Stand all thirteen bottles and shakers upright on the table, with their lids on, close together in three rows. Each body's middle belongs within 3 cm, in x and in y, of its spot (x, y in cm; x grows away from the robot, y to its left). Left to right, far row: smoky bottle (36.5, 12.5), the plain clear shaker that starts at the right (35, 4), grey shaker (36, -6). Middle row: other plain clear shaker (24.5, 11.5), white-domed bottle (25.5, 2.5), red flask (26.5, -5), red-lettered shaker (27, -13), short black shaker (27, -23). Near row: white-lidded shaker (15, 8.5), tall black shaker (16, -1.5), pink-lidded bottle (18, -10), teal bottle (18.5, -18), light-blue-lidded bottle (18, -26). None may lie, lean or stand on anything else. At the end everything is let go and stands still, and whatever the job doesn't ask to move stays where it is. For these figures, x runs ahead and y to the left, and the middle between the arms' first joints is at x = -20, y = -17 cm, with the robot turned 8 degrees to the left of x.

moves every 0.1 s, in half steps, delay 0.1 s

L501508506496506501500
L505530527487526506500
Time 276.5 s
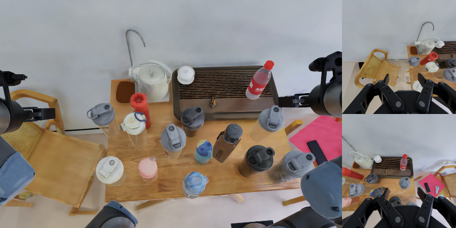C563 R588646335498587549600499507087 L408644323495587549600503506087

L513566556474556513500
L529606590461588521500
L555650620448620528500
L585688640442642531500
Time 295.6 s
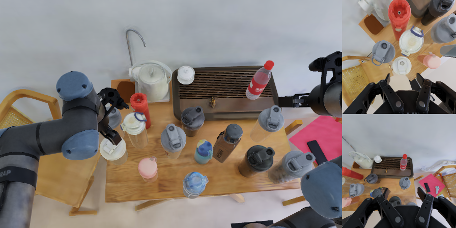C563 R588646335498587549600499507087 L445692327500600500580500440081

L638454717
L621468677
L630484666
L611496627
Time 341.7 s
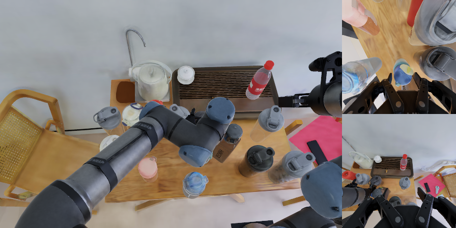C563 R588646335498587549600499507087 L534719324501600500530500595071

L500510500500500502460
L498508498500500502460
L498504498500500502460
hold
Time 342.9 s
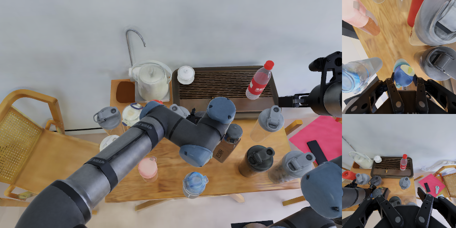C563 R588646335498587549600499507087 L533719323500600500530500595056

L500490502
L500492502
L500494502
L500494502
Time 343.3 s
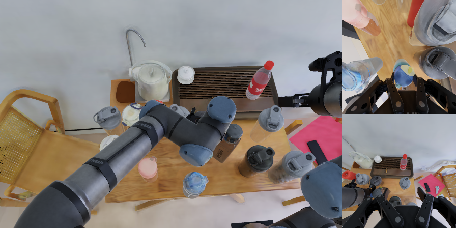C563 R588646335498587549600499507087 L533717323500600500530500595056

hold
hold
hold
hold
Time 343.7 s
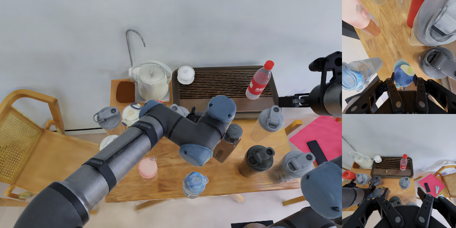C563 R588646335498587549600499507087 L533717324500600500530500595056

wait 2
L492502503500516500490
L481502506500532500490
L471502508500546500490
L465502510500556500490
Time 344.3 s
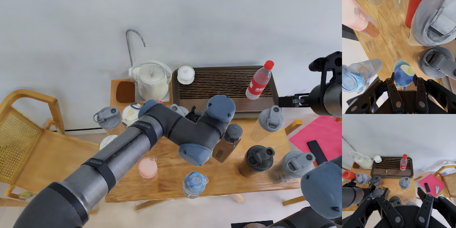C563 R588646335498587549600499507087 L533717324500600500536500593056

L461502509500562500490
L458502511500564500490
L458502511500566500490
L458502511500566500490
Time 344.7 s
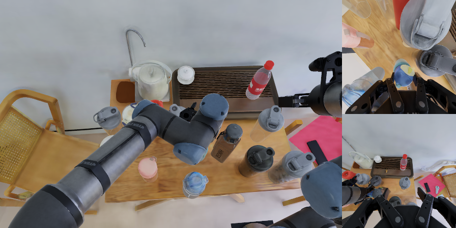C563 R588646335498587549600499507087 L529717325500600500555500584056

L458502511500566500490
L458500511500568500490
L458500511500568500490
L458500511500568500490
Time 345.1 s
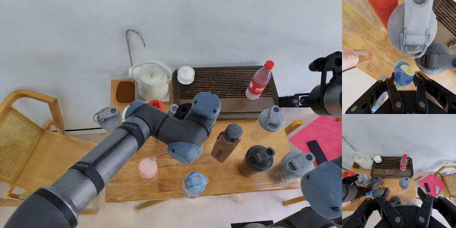C563 R588646335498587549600499507087 L524717327500600500575500566056

L458502513500566500490
L458502513500566500490
L463510509500558500490
L469518508500550500490
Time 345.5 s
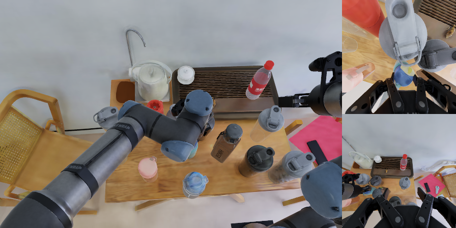C563 R588646335498587549600499507087 L518717328500600500592500539056

L477522505500534500490
L486524502500522500490
L492520501500512500490
L496516499
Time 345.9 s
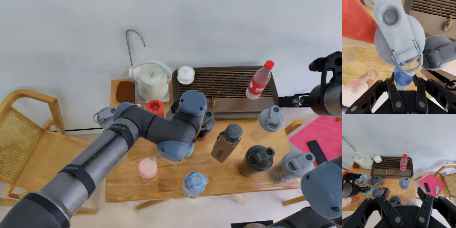C563 R588646335498587549600499507087 L515719329500600500597500523056

L498514500500502502514
L498510500500500502511
L500508500500500502511
L500506498498500500511
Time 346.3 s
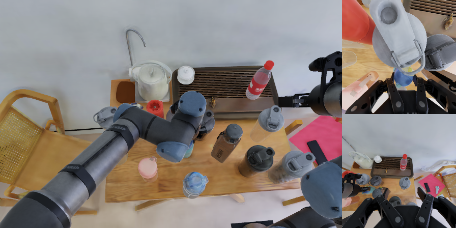C563 R588646335498587549600499507087 L515720329500600500598500521056

L500492498498500500508
L500480498
L500466498
L500456500
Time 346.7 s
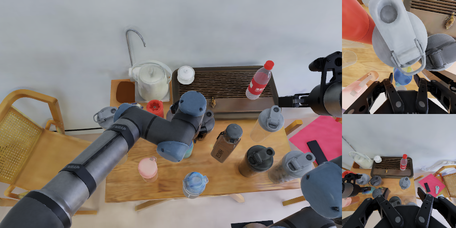C563 R588646335498587549600499507087 L515720329500600500598500522067

L500450500
L500448500
L500448500
L500454500
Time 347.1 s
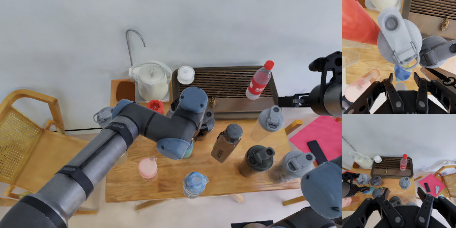C563 R588646335498587549600499507087 L515714329500600499598500522067

L500454500
L500454500
L500452500
L500450502
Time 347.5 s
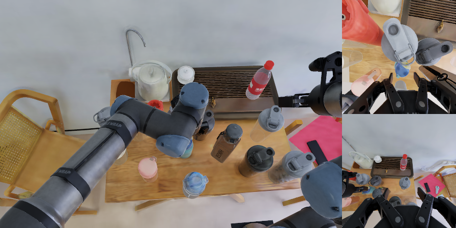C563 R588646335498587549600499507087 L515709329500600499598500522067

L500448502
L500448502
L500446500
L500454500
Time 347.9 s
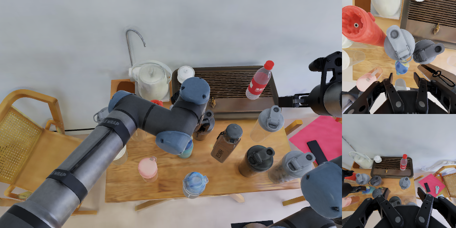C563 R588646335498587549600499507087 L515703329500600499598500522067

L500454500
L500454500
L500452500
L500454500
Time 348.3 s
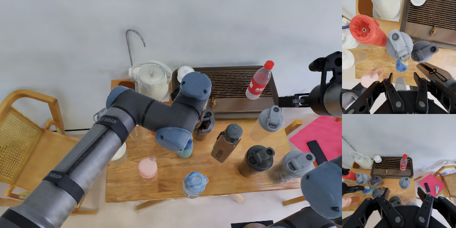C563 R588646335498587549600499507087 L515698329500600499598500522067

L500452500500500500509
L500450500500500500509
L500462500502500500509
L500472500502500500509
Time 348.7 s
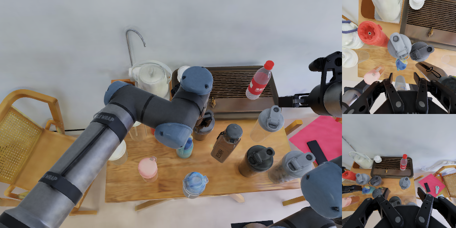C563 R588646335498587549600499507087 L515693329500600499598500522067

L500482500
L500490500
L500494500
L500496500
